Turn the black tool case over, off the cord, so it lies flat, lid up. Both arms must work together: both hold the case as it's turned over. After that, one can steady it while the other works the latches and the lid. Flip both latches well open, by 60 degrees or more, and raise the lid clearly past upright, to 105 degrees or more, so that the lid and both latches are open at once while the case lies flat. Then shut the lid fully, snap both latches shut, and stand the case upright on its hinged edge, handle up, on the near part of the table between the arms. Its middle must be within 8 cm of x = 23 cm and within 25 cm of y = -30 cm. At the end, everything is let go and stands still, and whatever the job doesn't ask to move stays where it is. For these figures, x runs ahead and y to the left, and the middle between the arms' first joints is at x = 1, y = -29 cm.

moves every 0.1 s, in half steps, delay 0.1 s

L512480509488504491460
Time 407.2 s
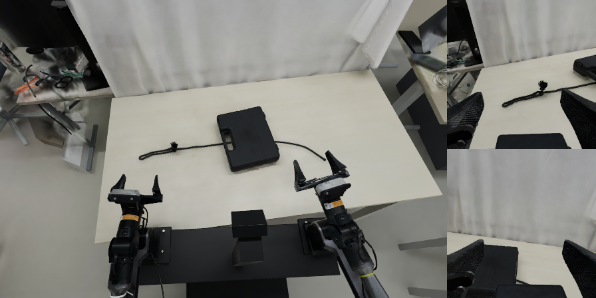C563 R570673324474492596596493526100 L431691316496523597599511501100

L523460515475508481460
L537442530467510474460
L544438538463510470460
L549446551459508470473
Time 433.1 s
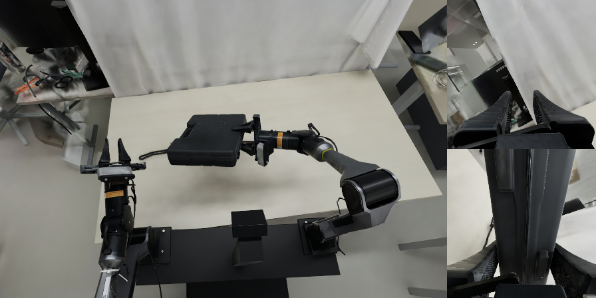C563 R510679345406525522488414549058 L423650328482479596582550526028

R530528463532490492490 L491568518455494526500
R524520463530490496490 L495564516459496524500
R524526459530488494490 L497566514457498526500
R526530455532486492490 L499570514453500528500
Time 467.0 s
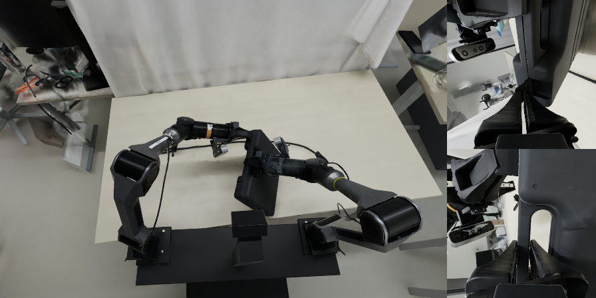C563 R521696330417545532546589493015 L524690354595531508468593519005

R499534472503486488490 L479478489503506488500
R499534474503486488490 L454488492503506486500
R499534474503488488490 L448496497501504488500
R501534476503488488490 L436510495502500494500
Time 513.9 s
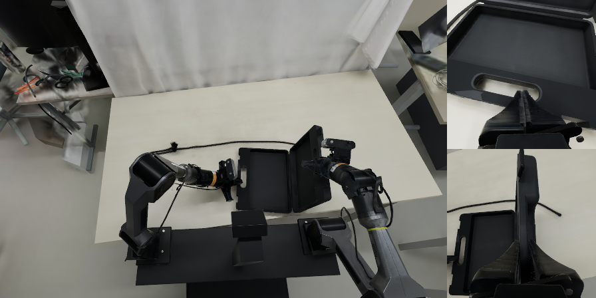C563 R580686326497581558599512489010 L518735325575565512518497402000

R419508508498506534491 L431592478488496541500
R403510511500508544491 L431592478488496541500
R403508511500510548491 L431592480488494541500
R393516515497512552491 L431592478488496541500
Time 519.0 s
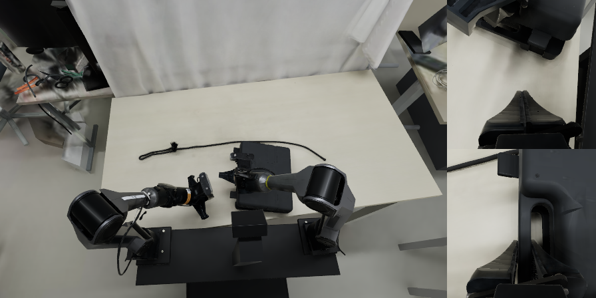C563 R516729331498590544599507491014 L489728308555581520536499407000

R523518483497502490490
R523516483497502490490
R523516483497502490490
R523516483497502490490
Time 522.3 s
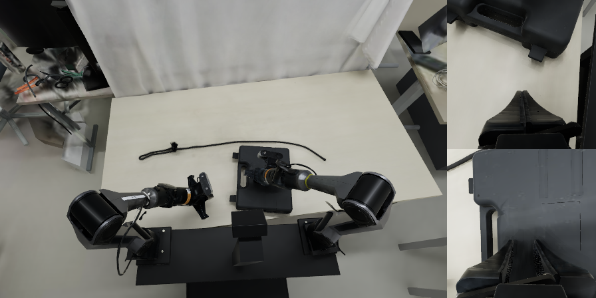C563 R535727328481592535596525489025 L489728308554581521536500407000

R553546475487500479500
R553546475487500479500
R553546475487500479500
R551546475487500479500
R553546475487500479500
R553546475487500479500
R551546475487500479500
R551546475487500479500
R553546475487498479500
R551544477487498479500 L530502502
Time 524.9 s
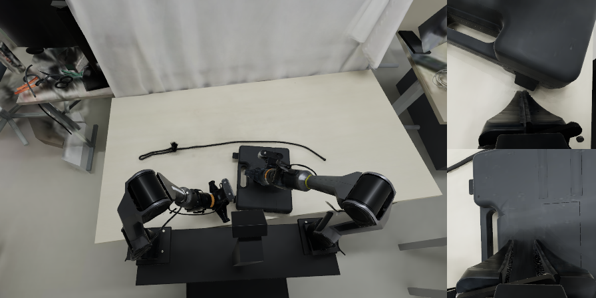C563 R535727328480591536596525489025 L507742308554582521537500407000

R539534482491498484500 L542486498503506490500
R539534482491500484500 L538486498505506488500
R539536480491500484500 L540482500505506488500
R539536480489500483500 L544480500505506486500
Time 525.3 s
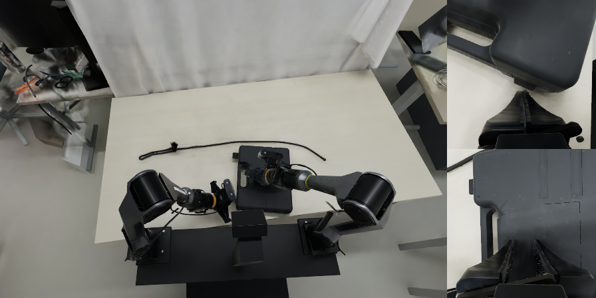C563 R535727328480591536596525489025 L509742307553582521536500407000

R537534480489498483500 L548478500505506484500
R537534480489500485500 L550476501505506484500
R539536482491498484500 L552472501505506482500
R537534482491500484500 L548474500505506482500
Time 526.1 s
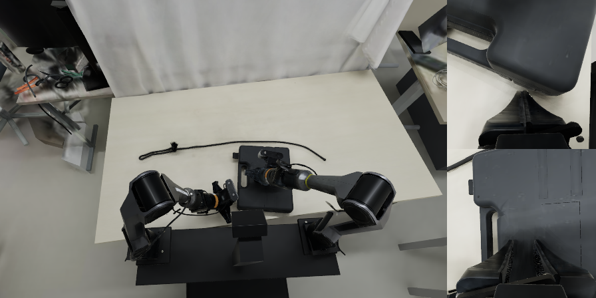C563 R536727329481591535597524490025 L511742307553582521536500407000

R535534480489502485500 L544474502505508482500
R535536480489500485500 L544474502507506484500
R535534478489500485500 L544474502507506484500
R535534480491500486500 L550470503507508482500
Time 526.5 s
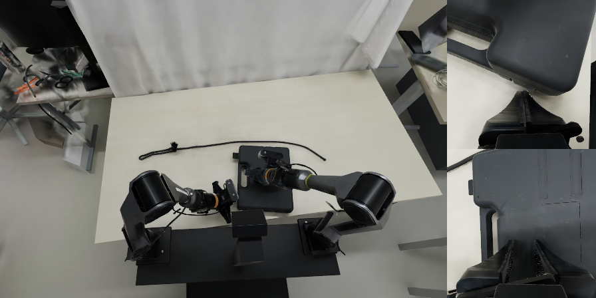C563 R536727329481591536597524490025 L511742307553582521536500407000

R535534480491500486500 L554468503507508480500
R535534478489502485500 L558464503507508478500
R533534478489500485500 L562462503507508476500
R533534478489500485500 L566460503509510476500
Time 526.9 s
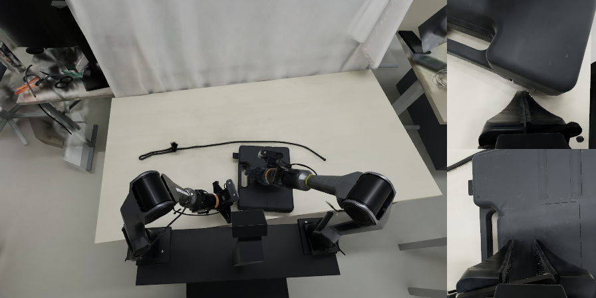C563 R536727329481591536597524490025 L511742307553582521536500407000

R533534478489500485500 L570456504509510474500
R533534478489502487500 L568458503509510474500
R531534478489502487500 L562460503507508476500
R529534475489502487500 L560460505507508476500
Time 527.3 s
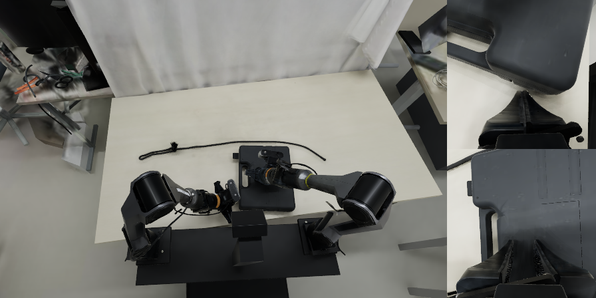C563 R536727329482592536597523491025 L512742307554582521535500406000

R529534475489502489500 L560460505507508476500
R529534475489502489500 L560460505507508476500
R529534475489502487500 L560460505507508476500
R529534475489502487500 L558460505507508476500
R529534475489502489500 L558460505507508476500
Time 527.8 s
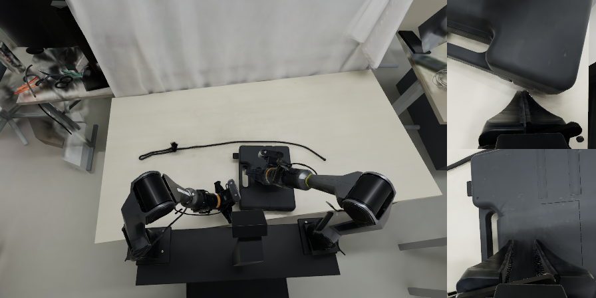C563 R537727329482592536597523491025 L513742307554582520535500406000

R529534475489502489500 L558460505507508476500
R527534475489502489500 L528466505505504482500
R527534475489502487500 L498472506503502488500
R529534475489502487500 L488476507503502490500
R527534475489502489500 L471482525498496494500
R527534475489502489500 L452494542492490500500
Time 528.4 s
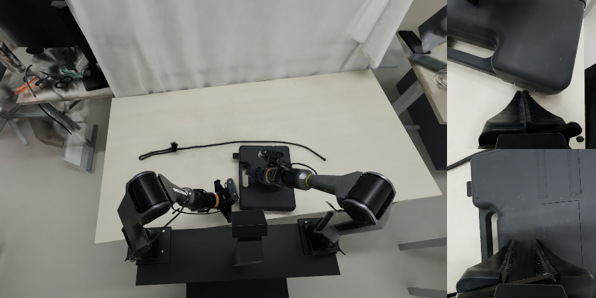C563 R537727329482592536597523491025 L513739308557579521534501406000

R529534475489502489500 L463492560492488498500
R527534475489502487500 L484488571494488496500
R527534475491502488500 L504482578496490494500
R527534475489502489500 L504480584498490494500
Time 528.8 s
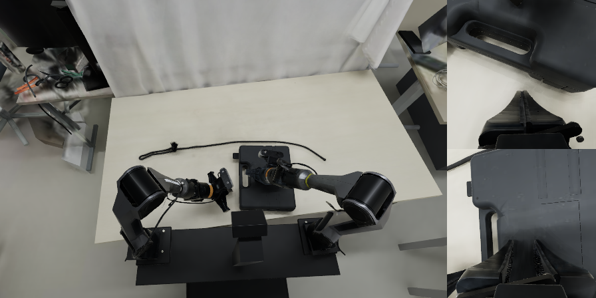C563 R537727329482592536597523491025 L508736318558578523540497408000

R529534475489502489500 L494486584498490496500
R529534475491500488500 L488492581498490498500
R527534475489500487500 L482494581500490500500
R527534473489500487500 L476494581500490500500
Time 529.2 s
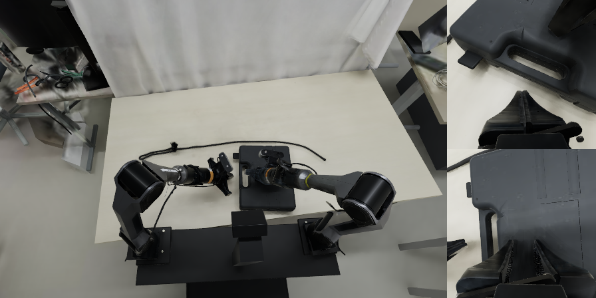C563 R537727329482592536597523490025 L509732332559576527545496411000

R527534473489500487500 L472496575500490502500
R527534475489500487500 L477500553498492502500
R529534475489500487500 L478502543500492502500
R527534475489498487500 L478504539500494502500
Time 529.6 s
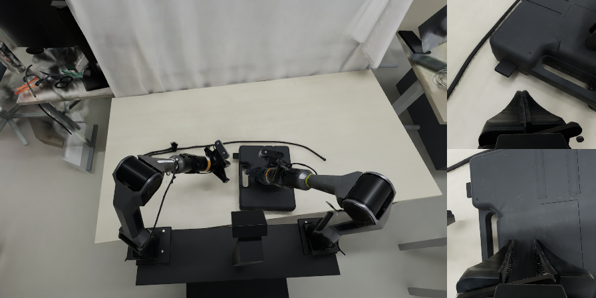C563 R537727329482592536597523490025 L505730344558575531549497413000

R527534473489500487500 L478504537500494502500
R527534473491500488500 L480504533498494502500
R527534475491500488500 L483504527
R529534475489500487500 L485506523498496502500
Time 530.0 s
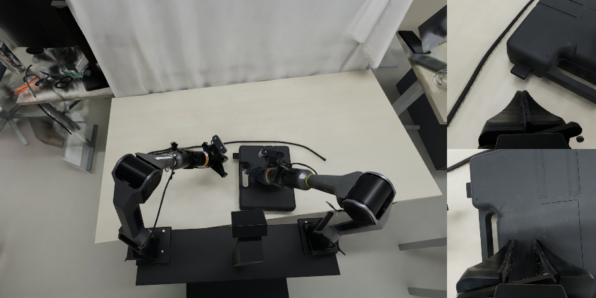C563 R537727329482592536597523489025 L503730349557575533551498414000

R529534475489500487500 L485506519
R527534473489498487500 L485506517500496504500
R527534473489498487500 L485506519
R527534473489498487500 L487506519
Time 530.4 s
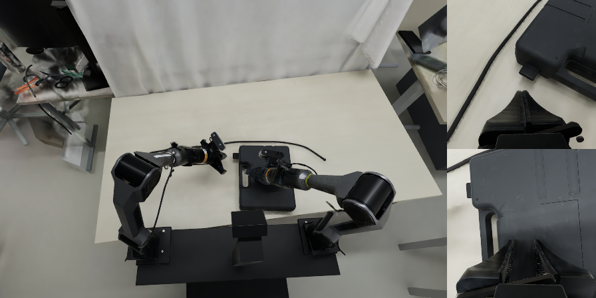C563 R537727329482592536597523489025 L502729352556575534552499415000

R527534475489498487500 L489506513
R527534473489498487500 L492508508
R527534473491498488500 L492510504
R527534473491500488500 L492510504
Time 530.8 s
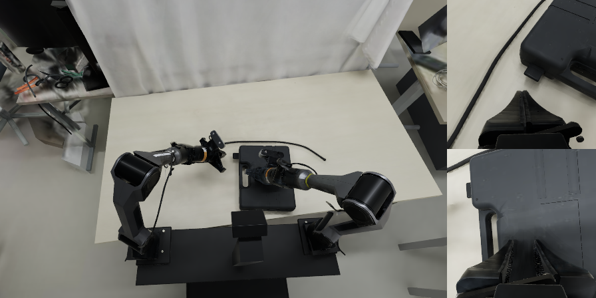C563 R537727329482592536597523489025 L501729353556575534553500415000

R529534473489500487500 L494508504
R529534475489500487500 L494508504
R529534475489498487500 L494510504
R527534473489498487500 L494508504
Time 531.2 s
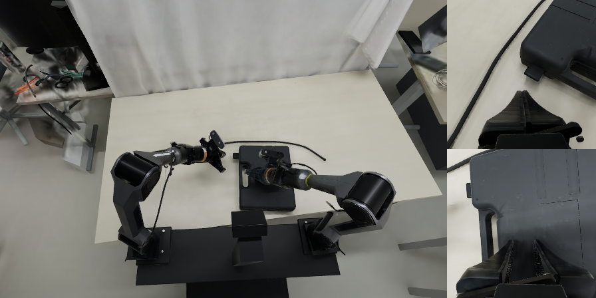C563 R537727329482592536597523489025 L501729353556575534553500415000

R527534473489498487500 L494508504
R527534473489498487500 L494508504
R527534473491498488500 L494508504
R527534473491498488500 L494508504
R527534473489500487500 L494508504
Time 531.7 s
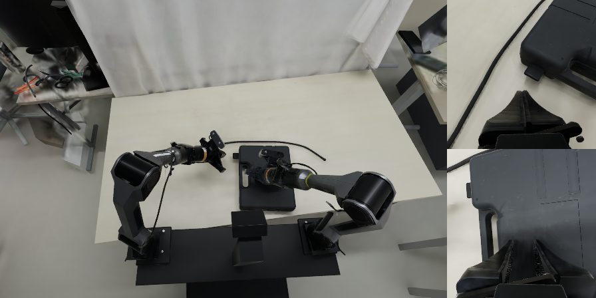C563 R537727329482592536597523489025 L501729353556575534553499415000

R529534475489500487500 L494508504
R529534475489500487500 L494508504
R529534475489500487500 L494508504
R527534473489498487500 L494508504
R527534473489498487500 L496504502
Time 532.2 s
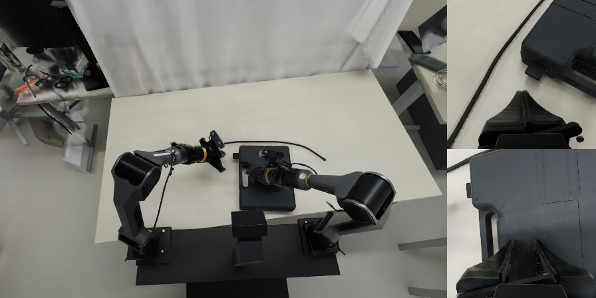C563 R537727329482592536597523489025 L501729354556576534553499415000

R527534473489498487500
R527534473489498487500
R527534473491498488500
R527534473491500488500 L528508503500494500500
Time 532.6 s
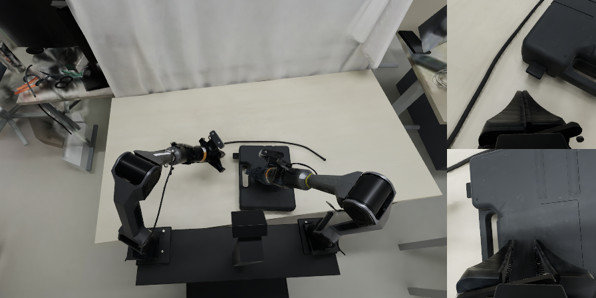C563 R537727329482592536597523489025 L500730354555576534553499415000

R529534473489500487500 L558514503500490500500
R529534475489500487500 L574516502500488500500
R529534475489498487500 L556532495498492500500
R527534473489498487500 L530546492498494502500
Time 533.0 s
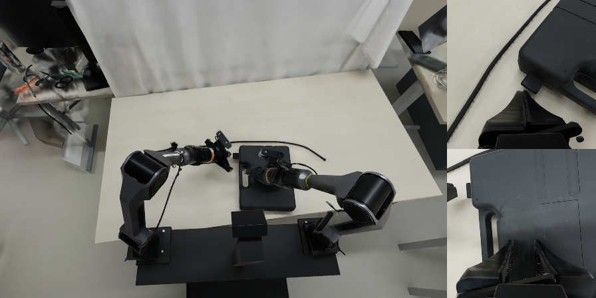C563 R537727329482592536597523489025 L508732355553576537558499418000

R527534473489498487500 L508556492498498504500
R527534473491498488500 L503560488496500504500
R527534473491498488500 L505562482496504504500
R529534475489500487500 L509560480
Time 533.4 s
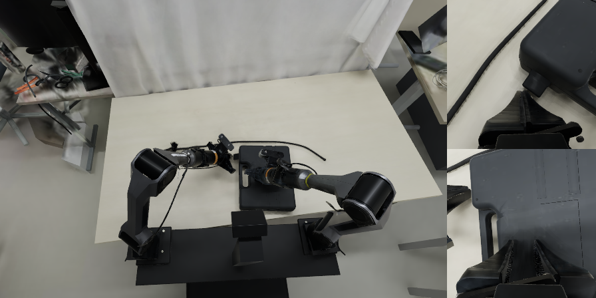C563 R537727329482592536597523489025 L508740355550578538561499421000

R529534475489500487500 L523532487502506496500
R527534475489498487500 L500500500500500500500
R527534473489498487500 L500500500500500500500
R527534473489498487500 L494506496
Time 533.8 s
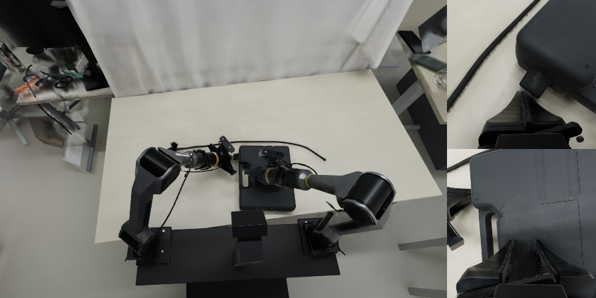C563 R537727329482592536597523489025 L509742355551578538561499421000

R527534473491498488500 L496504494
R527534473491498488500 L496504496
R529534475489500487500 L491492489502504500500
R529534475489500487500 L485482485504508498500
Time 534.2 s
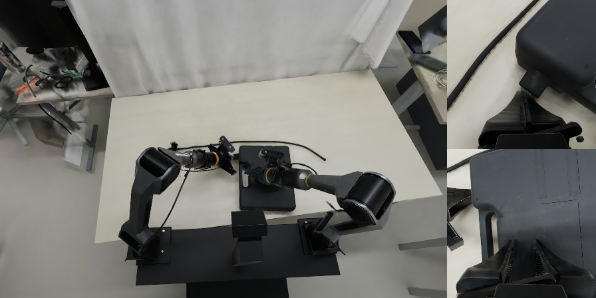C563 R537727329482592536597523489025 L509742355550578537561498421000

R527534475491498488500 L493468486504506498500
R527534473489498487500 L507454490504506498500
R527534473489498487500 L524464493
R527534473491498488500 L532482494
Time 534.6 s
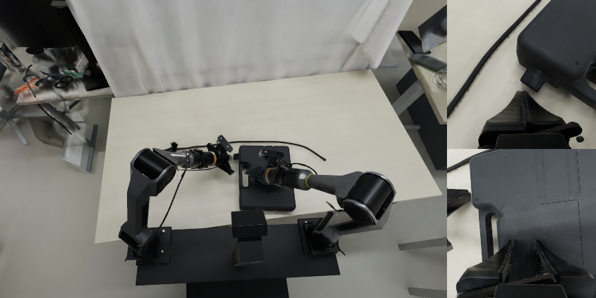C563 R537727329482592536597523489025 L508739354551577537560500420000

R527534475491498488500 L532492494
R529534473489500487500 L522504495
R529534475489500487500 L518512493
R527534473489498487500 L518518491
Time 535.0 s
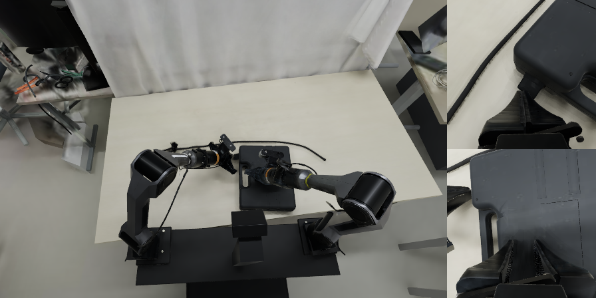C563 R537727329482592536597523489025 L510737355550578538560501420000

R527534473489498487500 L519514489498506496500
R527534473489498487500 L519516487498506496500
R527534475489500487500 L517518487
R527534473489498487500 L517522487
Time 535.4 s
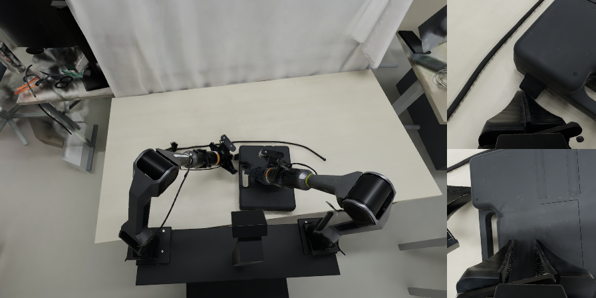C563 R537727329482592536597523489025 L510739355550577539561500420000

R527534473491498488500 L515520489
R527534473491500488500 L513516487
R529534475489500487500 L511514487
R529534475489500487500 L511512487
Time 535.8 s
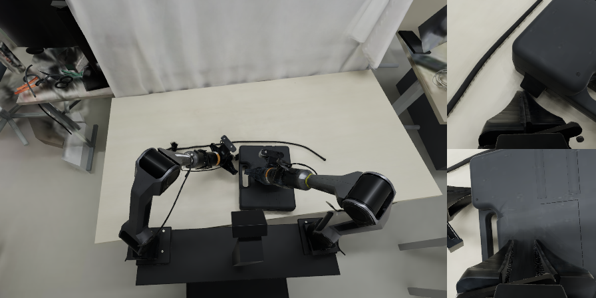C563 R537727329482592536597523489025 L511741355551577538560500420000

R529534475489498487500 L511512487
R527534473489498487500 L511512487
R527534473489498487500 L511510487
R527534473489498487500 L511510487
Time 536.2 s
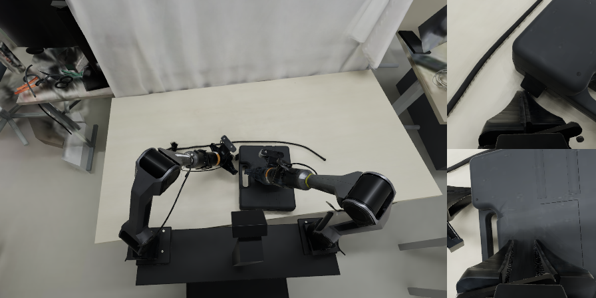C563 R537727329482592536597523489025 L511741355551577539560500420000

R527534473489498487500 L511512487
R527534473491498488500 L511510487
R527534473491500488500 L511510487
R529534473489500487500 L511512487
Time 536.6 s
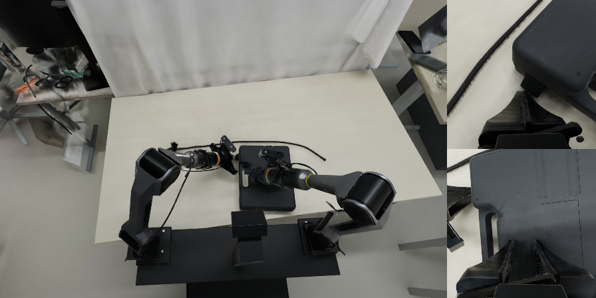C563 R537727329482592536597523489025 L511741355551577539560500420000

R529534475489500487500 L511510487
R529534475489498487500 L511510487
R527534473489498487500 L511512487
R527534473489498487500 L511510487
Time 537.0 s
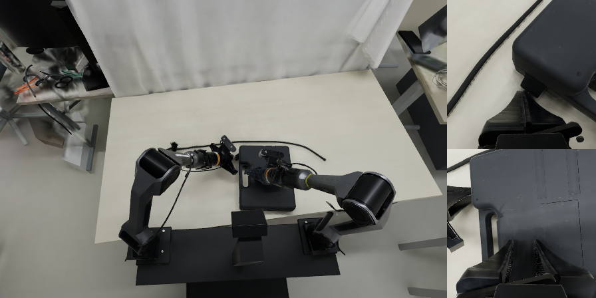C563 R537727329482592536597523489025 L511741355551577539560500420000

R527534473489498487500 L511510487
R527534473491498488500 L511510487
R527534473491498488500 L511510487
R529534473489500487500 L511512487
R529534475489500487500 L511510487
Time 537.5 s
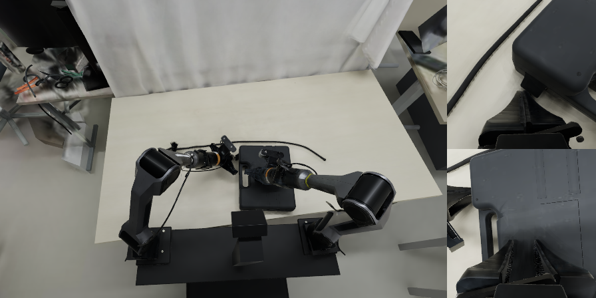C563 R537727329482592536597523489025 L511741355551577538560500420000

R529534475489498487500 L509506488
R527534473489498487500 L509502490
R527534473489498487500 L509498490
R527534473491500488500 L510498493
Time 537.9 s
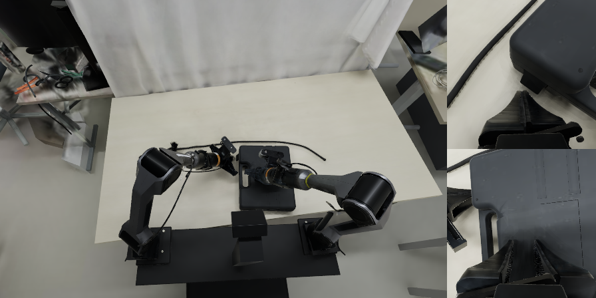C563 R537727329482592536597523489025 L511742355551577538560499420000

R527534473491500488500 L508498492
R529534475489500487500 L518498491
R529534475489498487500 L526498491
R529534475489498487500 L539492490504504496500
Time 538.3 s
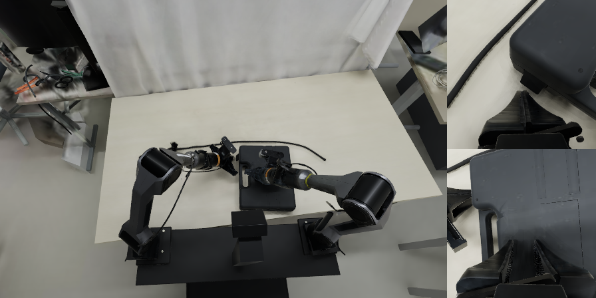C563 R537727329482592536597523489025 L511742355551577538560499420000

R527534473489498487500 L547484490504508492500
R527534473489498487500 L553476489507510488500
R527534473491498488500 L559470487507514486500
R527534473491498488500 L567462485509514484500
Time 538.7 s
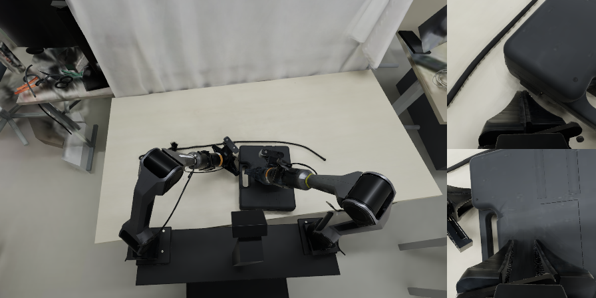C563 R537727329482592536597523489025 L514742355551577538560500420000

R529534473489498487500 L573456486509516480500
R529534475489500487500 L571456486509516480500
R527534475489498487500 L569458484509516480500
R527534473491498488500 L567458483509516480500
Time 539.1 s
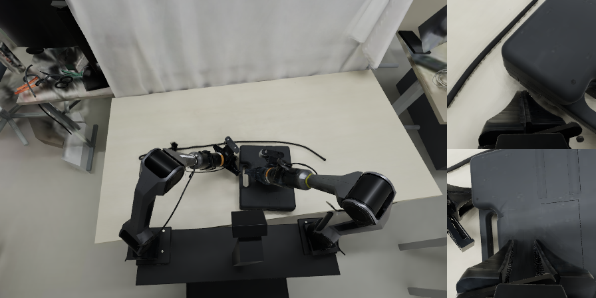C563 R537727329482592536597523489025 L514742355551577538560500420000

R527534473491498488500 L565458483509516480500
R527534473489498487500 L567458483509516480500
R527534473489498487500 L565458483509516480500
R527534475491498488500 L565458483509516482500
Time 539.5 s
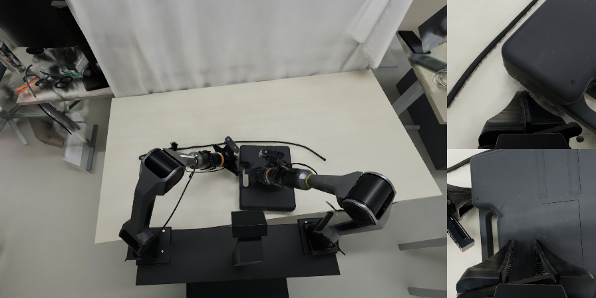C563 R537727329482592536597523489025 L515742355551577538560500420000

R527534473489498487500 L565458483509516482500
R527534473489498487500 L509460488505510488500
R527534475491498488500 L452462494502504496500
R527534473491498488500 L413438510506492498500
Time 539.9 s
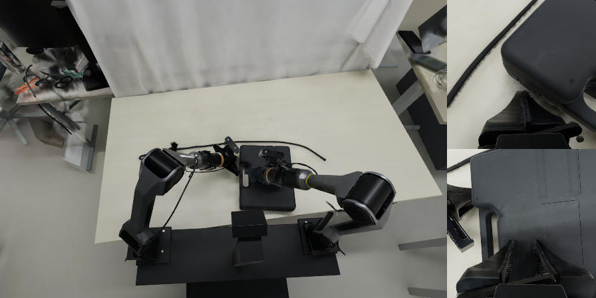C563 R537727329482592536597523489025 L514741354553576537558500419000

R527534473489498487500 L376420534510476503500
R520490493497492488500 L367398549516464501500
R515446511505484486500 L371384551520458499500
R480440499499482476500 L374378542522456499500
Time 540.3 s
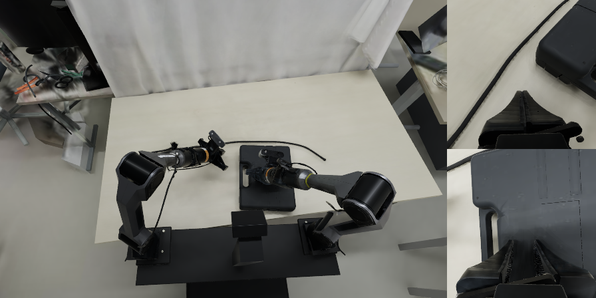C563 R537727329482592536597522490025 L500731357550574545564503423000

R432428495497484474500 L370378531522456499500
R385432480501488476500 L365384515520456497500
R374448463501494474500 L360390503518454497500
R419470470503500482500 L359398485516454497500
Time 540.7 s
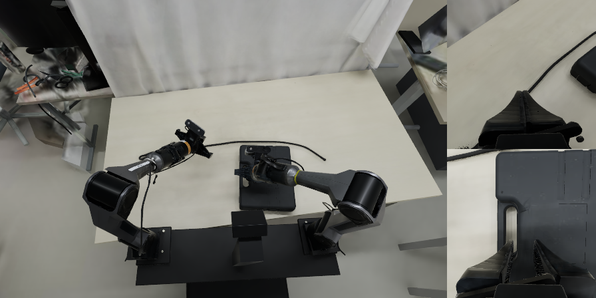C563 R527718327496595531600505498025 L478709364536566566582511444000

R465480488505500490500 L357402473516454497500
R494486504504498496500 L360410455514454495500
R498486508 L361416441514452493500
R494484508504496500500 L368428425512454491500
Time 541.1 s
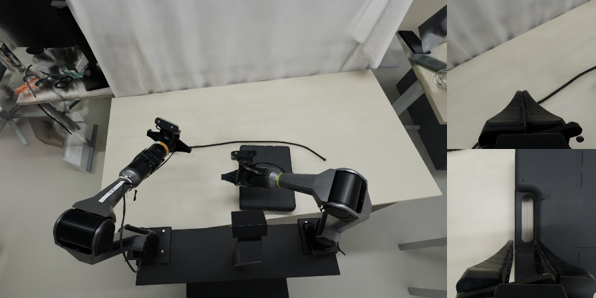C563 R520717323503595531600497496025 L456693360519558579593514467000

R492484508506496502500 L372438413513454489500
R492486508506496502500 L383452398513456487500
R492486508504496502500 L394462386511458485500
R494486508504496502500 L410478373513460481500
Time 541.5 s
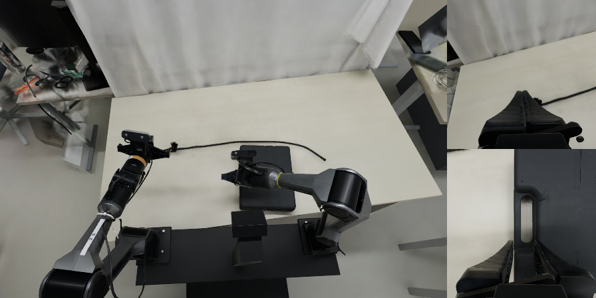C563 R520717323504595531600497496025 L436682346501550587599509494000

R492486508504494502500 L427492366515462481500
R492486508504494502500 L457502408511476487500
R492486508504496502500 L482506453504488492500
R492486508504496502500 L495504484
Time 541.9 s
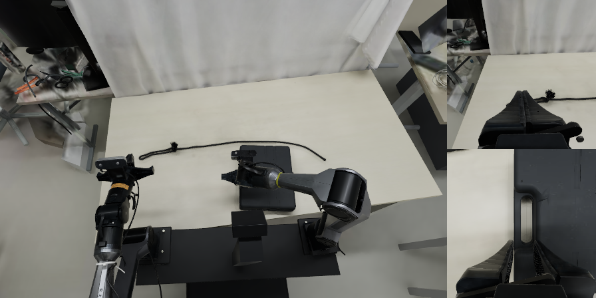C563 R520717323504595531600497496025 L425679329488543590599501513000

R492484508504496502500 L498502492
R492484506504494502500 L498502494
R492486506504494504500 L496502494
R492486506504496504500 L496502494
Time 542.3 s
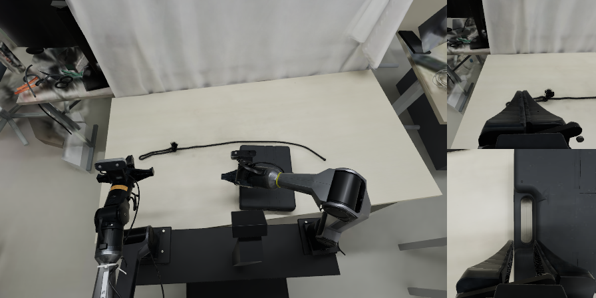C563 R520717323504595531600497496025 L425679327488543590599500513000

R492486506504496504500 L498502494
R492486506504494504500 L498502494
R492486506504494502500 L498502494
R492486506504494502500 L498502494
